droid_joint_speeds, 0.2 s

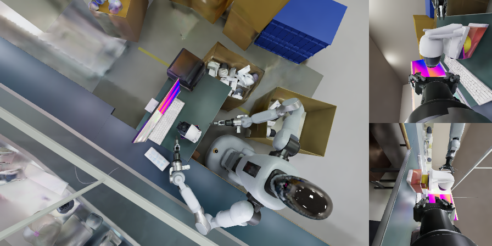R joints -72 29 -27 100 -48 -11 43, 393 -159 141, 83 56 0, 0 0 100, 23. L joints 50 -41 -2 -97 49 -30 11, 576 83 277, 55 -80 -25, -1 30 -95, 101. Camera 526 38 1528, 4 -6 -100, -85 -52 0

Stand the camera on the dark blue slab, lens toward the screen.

[0.00, 0.00, 0.00, 0.00, 0.00, 0.00, 0.00, 0.77, -0.04, 0.03, 0.07, 0.00, -0.02, 0.03, -0.02, 0.00]
